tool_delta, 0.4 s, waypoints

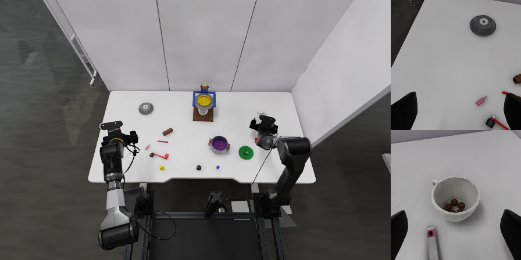R 391 973 575, 25 50 83, 96 0 -29, 92. L -316 796 394, -17 74 65, 97 1 24, 84. Camera 1043, 1 88 47, 100 -1 0

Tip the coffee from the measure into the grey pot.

R503502505499501501501 L499499502500499501501
